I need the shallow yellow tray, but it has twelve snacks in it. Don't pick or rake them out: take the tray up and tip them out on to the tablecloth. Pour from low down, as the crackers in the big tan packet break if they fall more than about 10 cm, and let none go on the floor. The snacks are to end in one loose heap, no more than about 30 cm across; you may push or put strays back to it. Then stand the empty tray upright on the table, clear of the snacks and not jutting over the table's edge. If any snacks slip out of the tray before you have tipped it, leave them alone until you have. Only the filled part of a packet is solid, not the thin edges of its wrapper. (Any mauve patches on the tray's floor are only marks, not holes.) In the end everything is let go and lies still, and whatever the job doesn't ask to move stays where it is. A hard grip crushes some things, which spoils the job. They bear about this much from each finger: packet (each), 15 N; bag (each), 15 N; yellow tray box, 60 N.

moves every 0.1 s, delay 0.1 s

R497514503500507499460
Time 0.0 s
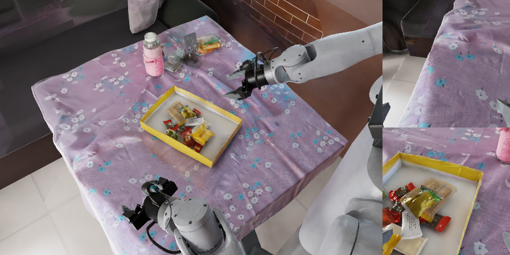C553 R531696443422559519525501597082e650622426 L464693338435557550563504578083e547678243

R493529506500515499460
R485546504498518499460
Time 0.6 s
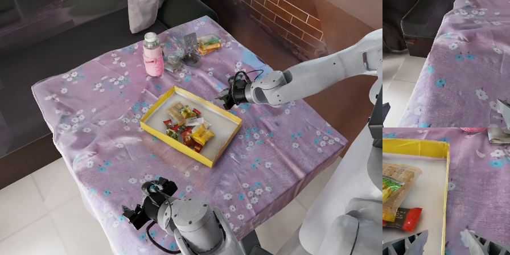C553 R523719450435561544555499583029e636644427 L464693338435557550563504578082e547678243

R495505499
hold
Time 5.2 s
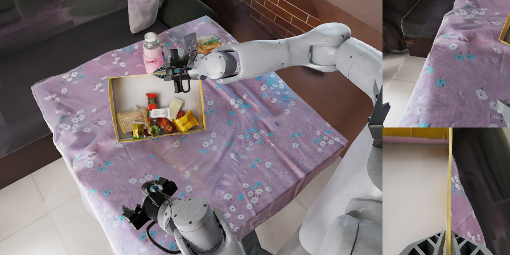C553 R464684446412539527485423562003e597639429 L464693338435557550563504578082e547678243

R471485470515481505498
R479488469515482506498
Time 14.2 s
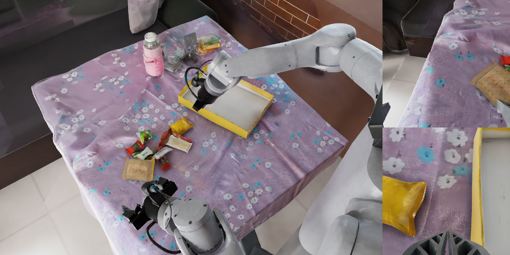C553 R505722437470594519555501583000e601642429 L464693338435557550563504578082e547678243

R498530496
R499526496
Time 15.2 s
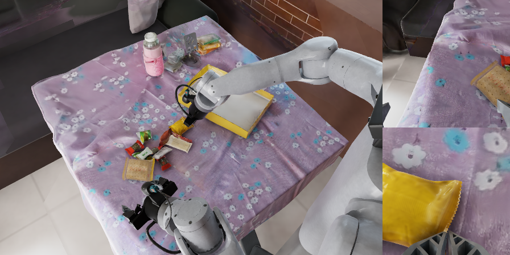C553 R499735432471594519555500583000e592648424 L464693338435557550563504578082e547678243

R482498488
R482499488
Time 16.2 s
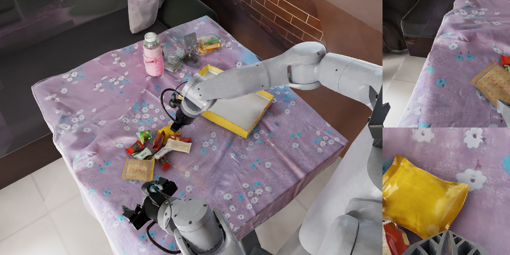C553 R490728423472594518555500584000e585648420 L464693338435557550563504578082e547678243

R530454497
R535458494
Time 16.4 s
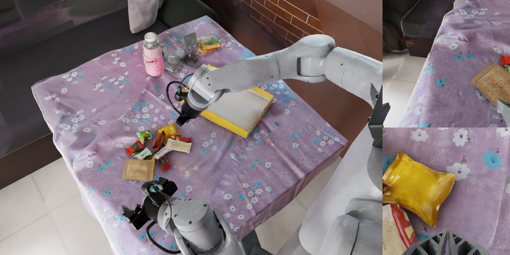C553 R498717422472594518555501583000e592644426 L464693338435557550563504578082e547678243

R535468493
R533475493
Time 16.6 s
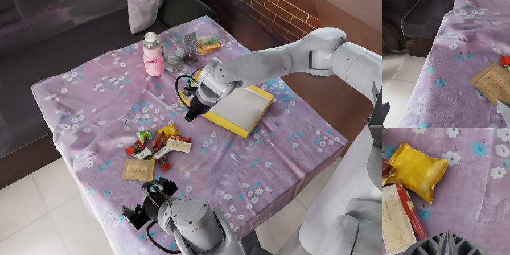C553 R505710420471594518555501584000e599641429 L464693338435557550563504578082e547678243

R520487496
R506495501
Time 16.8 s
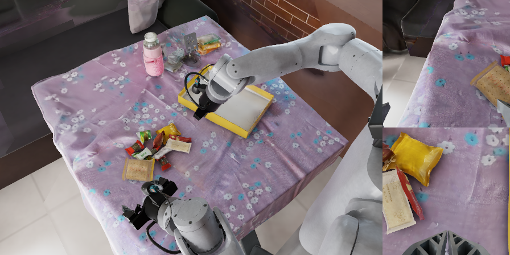C553 R510707419471594518555501584000e603640430 L464693338435557550563504578082e547678243

R501499502
hold
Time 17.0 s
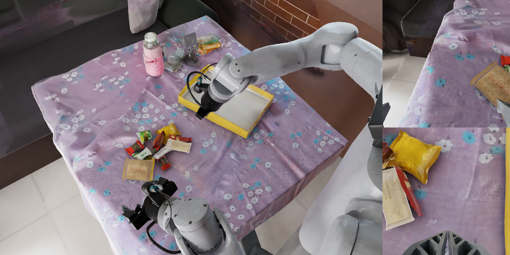C553 R510707419471594518555501584000e603640430 L464693338435557550563504578082e547678243

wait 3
R500499500500500500540
R500499500500500500540
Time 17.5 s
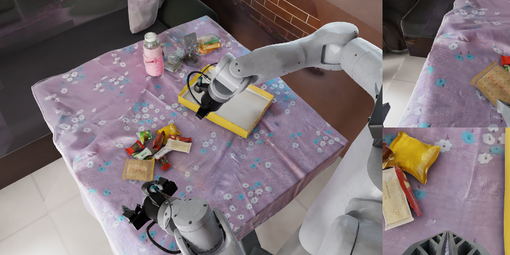C553 R510707419471594519555501584006e604640430 L464693338435557550563504578082e547678243

R500499500500500500540
R500500500500500500526
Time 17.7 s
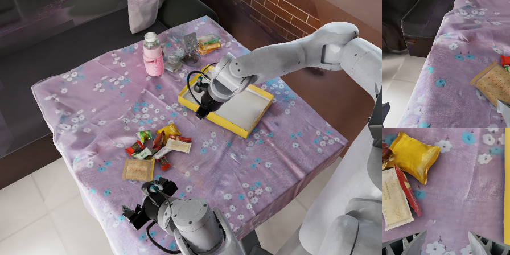C553 R510707419471594519555501584038e604640430 L464693338435557550563504578082e547678243

R500500500500500500513
hold
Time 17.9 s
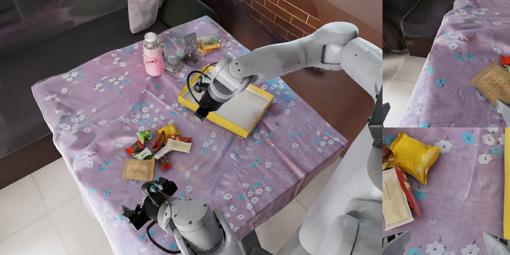C553 R510707419471594519555501584055e604640430 L464693338435557550563504578082e547678243

hold
hold
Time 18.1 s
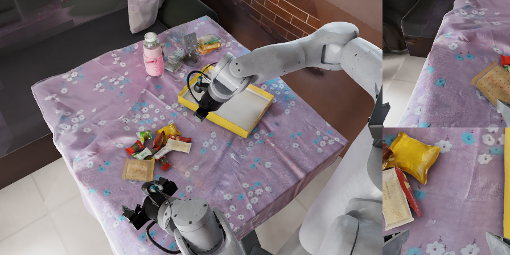C553 R510707419471594519555501584057e604640430 L464693338435557550563504578082e547678243

hold
hold
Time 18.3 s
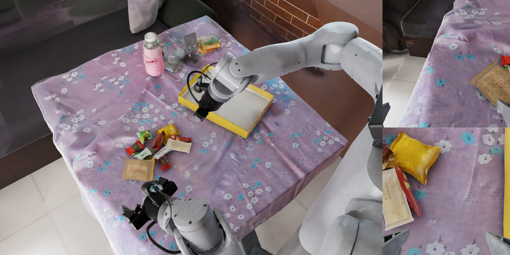C553 R510707419471594519555501584057e604640430 L464693338435557550563504578082e547678243

hold
hold
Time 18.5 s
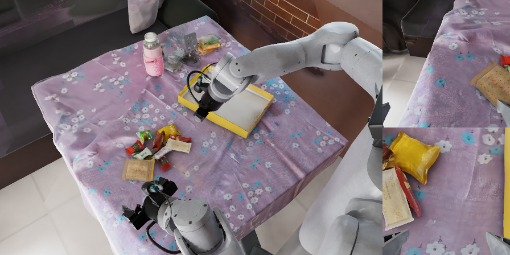C553 R510707419471594519555501584057e604640430 L464693338435557550563504578082e547678243

hold
hold
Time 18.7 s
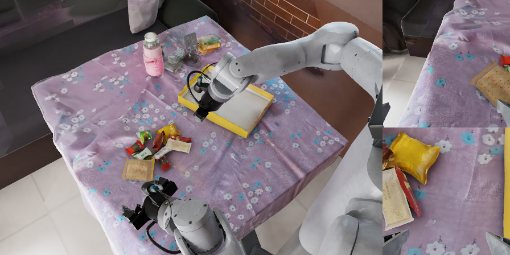C553 R510707419471594519555501584057e604640430 L464693338435557550563504578082e547678243

hold
hold
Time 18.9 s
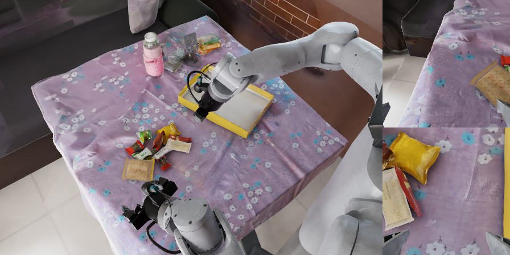C553 R510707419471594519555501584057e604640430 L464693338435557550563504578082e547678243

hold
hold
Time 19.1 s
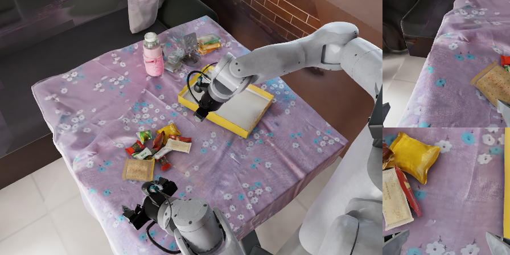C553 R510707419471594519555501584057e604640430 L464693338435557550563504578082e547678243

done
